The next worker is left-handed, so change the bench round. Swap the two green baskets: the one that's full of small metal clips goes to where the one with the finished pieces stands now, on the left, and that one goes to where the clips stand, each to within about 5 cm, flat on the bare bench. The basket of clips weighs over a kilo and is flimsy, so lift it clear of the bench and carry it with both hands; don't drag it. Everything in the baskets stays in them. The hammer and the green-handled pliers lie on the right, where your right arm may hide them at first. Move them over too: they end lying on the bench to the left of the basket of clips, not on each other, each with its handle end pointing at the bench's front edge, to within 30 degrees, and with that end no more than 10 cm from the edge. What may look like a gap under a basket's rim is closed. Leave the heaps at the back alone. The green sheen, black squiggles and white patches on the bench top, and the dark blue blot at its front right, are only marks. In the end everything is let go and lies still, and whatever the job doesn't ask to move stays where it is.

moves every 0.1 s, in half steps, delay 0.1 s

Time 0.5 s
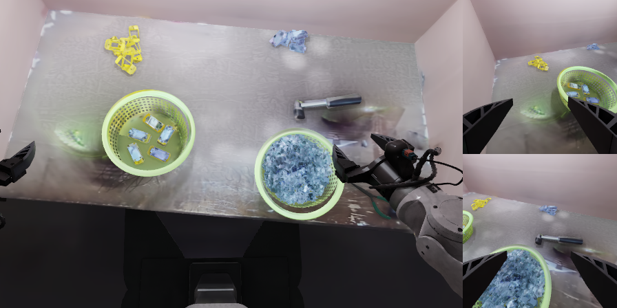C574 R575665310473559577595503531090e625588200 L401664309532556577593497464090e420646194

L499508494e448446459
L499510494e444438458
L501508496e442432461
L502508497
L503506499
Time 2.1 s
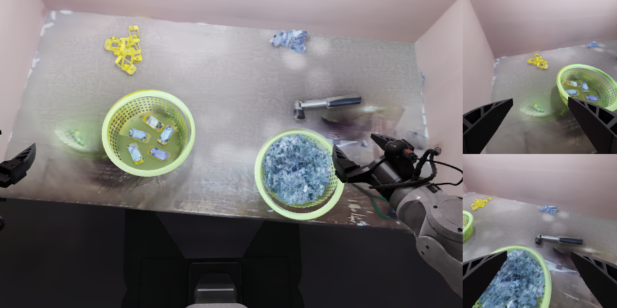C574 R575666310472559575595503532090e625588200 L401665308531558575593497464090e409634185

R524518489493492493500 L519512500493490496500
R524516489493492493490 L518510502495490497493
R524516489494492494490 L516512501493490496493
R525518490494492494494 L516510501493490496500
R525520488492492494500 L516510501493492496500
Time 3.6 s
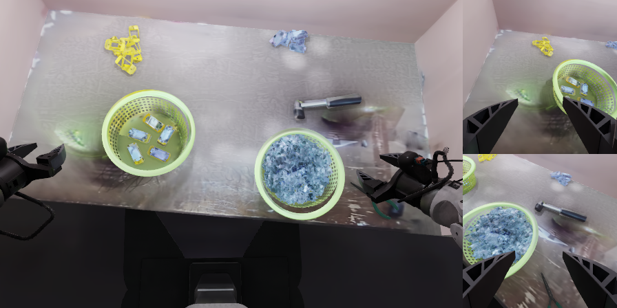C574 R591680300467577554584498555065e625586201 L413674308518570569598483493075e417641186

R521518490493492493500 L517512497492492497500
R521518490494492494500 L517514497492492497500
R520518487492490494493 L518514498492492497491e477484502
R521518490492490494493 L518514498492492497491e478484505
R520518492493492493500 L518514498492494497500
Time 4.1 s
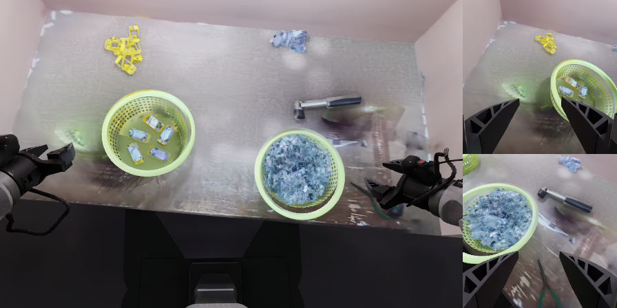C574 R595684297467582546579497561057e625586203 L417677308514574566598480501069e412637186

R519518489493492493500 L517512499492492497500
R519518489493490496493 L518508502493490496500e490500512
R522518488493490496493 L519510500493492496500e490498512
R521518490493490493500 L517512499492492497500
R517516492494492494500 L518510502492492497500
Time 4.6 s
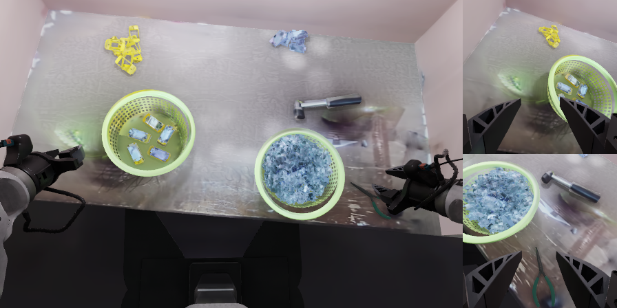C574 R601689294468587537573497569049e626586207 L421681307510579561597478512066e411638189

R515516491493494496495 L521508504493492496492e499506516
R517516489493492496495 L519508503493492496492e495504516
R514514493493492496500 L518508502495492497495
R512510496495496497500 L514506504497492498500
R511508495498496496500 L514506504495494497500e481492514
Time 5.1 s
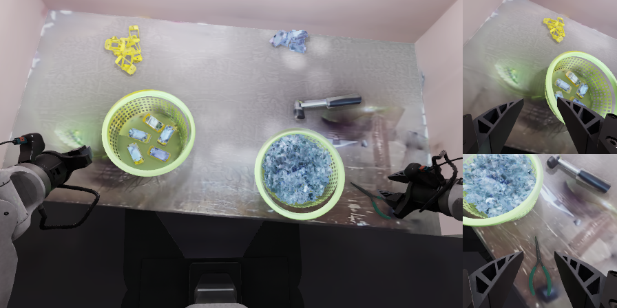C574 R605693292469590531569498573044e626586209 L425684307508582556595476521058e411640192

R512510493498494496500 L515506503495494497500e467480514
R509510494497494498500 L507508500494494501500
R508508496 L509508501
R507506497497496498495 L509504504498496496495e471480512
R506508494495496497495 L509506501495494497495e461472515
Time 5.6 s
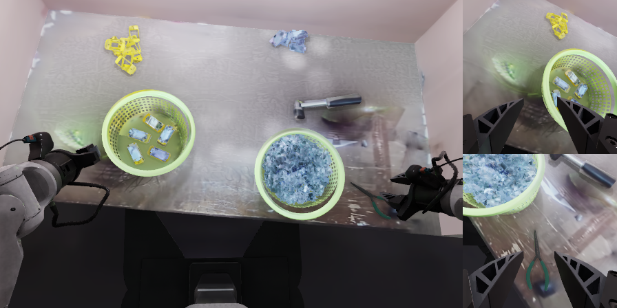C574 R607694291470591528566498575043e627587210 L428685308507584554593474527057e409639195

R505508496 L502508497494498501500
R505506496498498499500 L504506501497498501500
R508506496497496498500 L503506502498496499500e480484513
R506506494 L508504503497494498500e476480515
R507506497498496499500 L504506498496496499500
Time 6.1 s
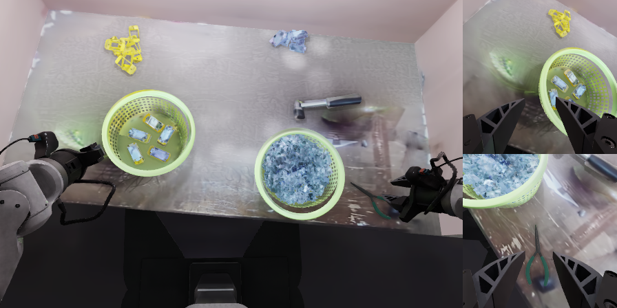C574 R609696289471593525564499577040e627587212 L430687307506586551591474532054e403635198

R507508497497496498500 L506504502497496498500
R507508497497496498495 L506506502
R505506496497496498495 L508506503498496499500e496500514
R506506494 L506506502496494499500e496500514
R505506496498496499500 L506506502
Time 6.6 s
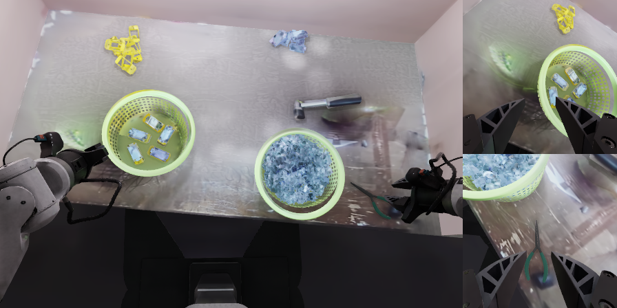C574 R611698288472594522562500579035e627587213 L432689307505587548589474537054e402634200

R504504498 L504500505
hold
hold
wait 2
R497508501 L499506504498498499495
R492512504 L500514507498498499495
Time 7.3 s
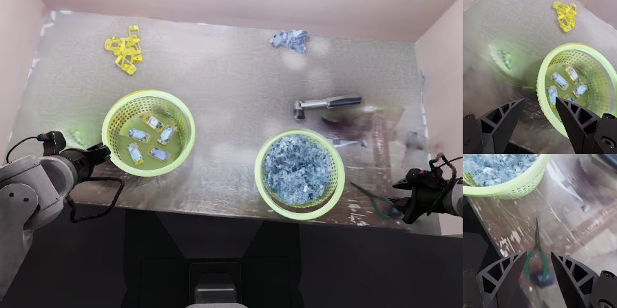C574 R611698288472594521560500580035e627588214 L433689308505588548589474537053e402635202

R487518506498502499500 L502518511
R486524507 L503522514
R486526507 L502524516
R491516503 L502516511
R493518503 L503514509
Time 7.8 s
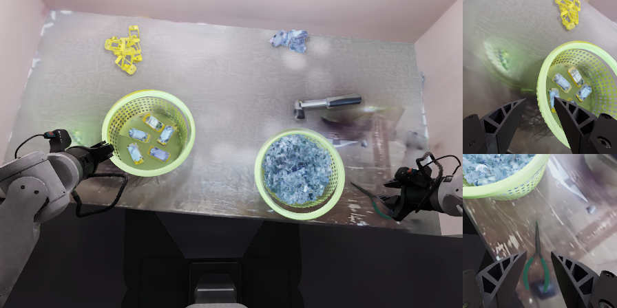C574 R608703290473594520561500579035e627589219 L433694310505588547589474538049e403637205

R492524504 L504520512
R491528503 L503524514
R491528503500502500500 L502524516
R494518501 L502514511
R497518501 L503512509
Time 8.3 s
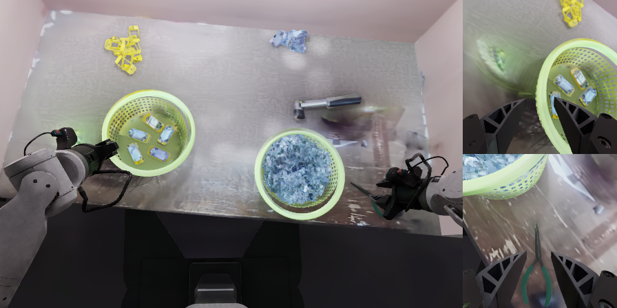C574 R606709291473594521561500579035e627591224 L434699313505588547589474538049e405639207

R501524503 L502518511
R497530501 L503522514
R498522499 L502516511
R500520500 L502514511
R502522501 L501516510
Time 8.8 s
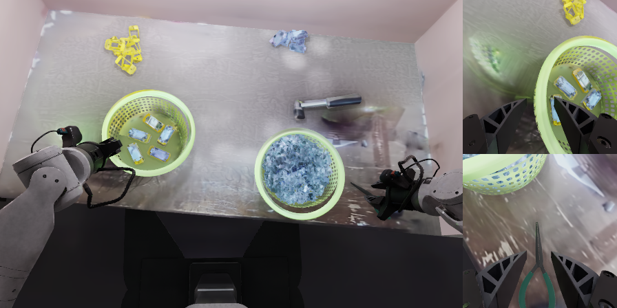C574 R605714291473594521561500579035e626593227 L434703316505588548589474538049e406641209

R500518500 L502514508
R501512498 L501510506
R500506500500500500466 L501504503500500500460
R500502500500500500466 L502500501500500500460
R500500500500500500481 L502500501502500501466
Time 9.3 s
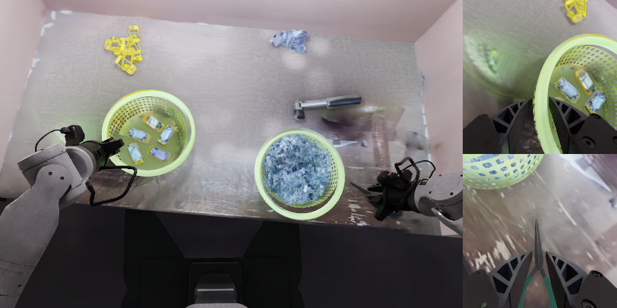C574 R605718291473594521561500579012e626594229 L434706317505588548589475538021e407641210

R500500500500502500490 L502500501501502498481
R500500500500502500490 L502500501501502498483
R500500500500500500490 L497500501500500500483
L500500500500500500483
R501492498 L500494500
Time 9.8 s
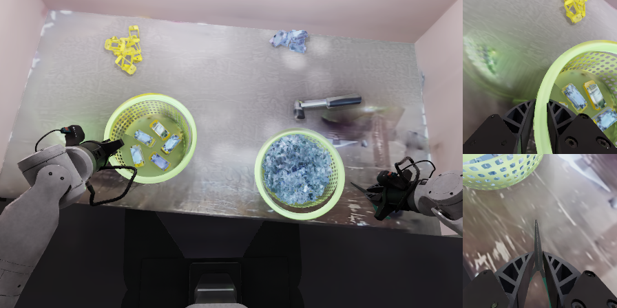C574 R605718291473594521562500579012e626594229 L434706317505588548589474537018e407641210

R501484498 L500488500
R502474501 L500482500
R501470506 L502480501
R501468506 L502478501
R501472506 L501480503
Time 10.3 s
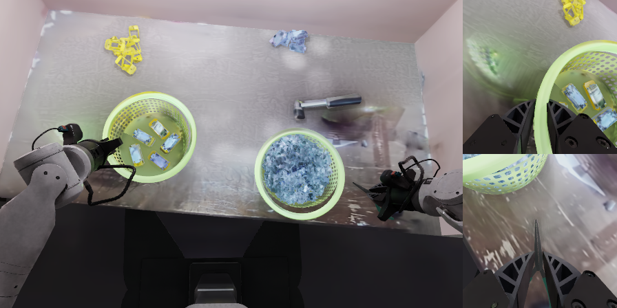C574 R605713291473594520561501579012e626592226 L434703317505588548589474538018e406641210

R501472506 L499480502
R501470503 L499480502
R501468503 L501478503
R501472503 L502482501
R501476506 L501482503
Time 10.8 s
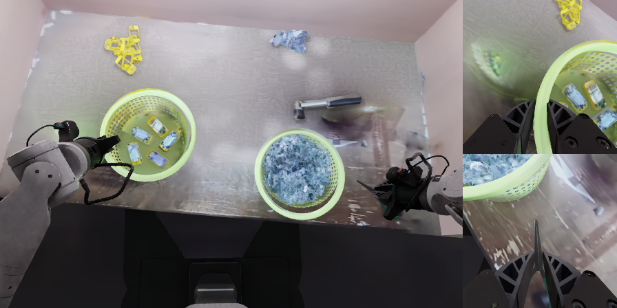C574 R605706291473594520561501579012e627590221 L434699317505588548589474538018e406640210

R502476504 L501484503
R502484504 L501488503
R502494504 L501494503
hold
hold
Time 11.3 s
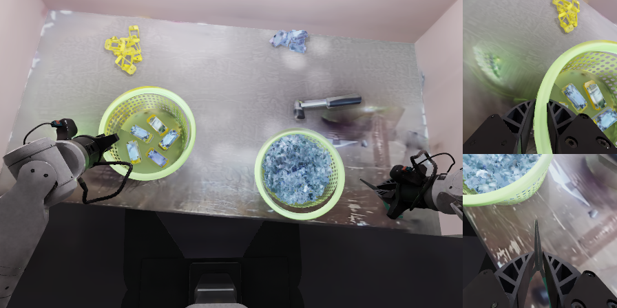C574 R606703291473594521561500579012e627589219 L434696317506588548589474538018e405640211

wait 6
R492490502500502500490 L506498506
R483482503500506500490 L512500515
R477478506502506501490 L515502517
R485486505 L509502511
R486486503502504501490 L508500510
R482484502500506500490 L508502510
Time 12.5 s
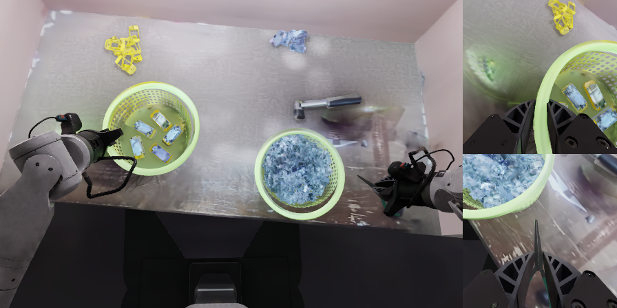C574 R602699292474594522565500576012e627589217 L436696320506587548589474537018e407642214

R478480505500506500490 L510502514
R477478506 L510502514
R480480506502504501490 L509502511
R478482505502506501490 L509502511
R478482505500506500490 L511504512
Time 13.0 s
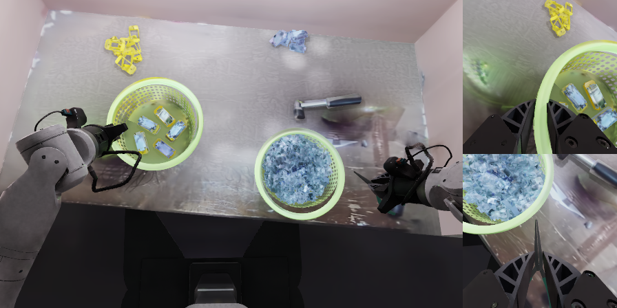C574 R597694293475594523569500573012e627588215 L439696324506587548589474537018e409643218

R475480505500506500490 L510502514
R475480505500506500490 L510502514e501500517
R478484505502506501490 L509502511e499498516
R477486506502506501490 L509502511
R475488505 L508502513
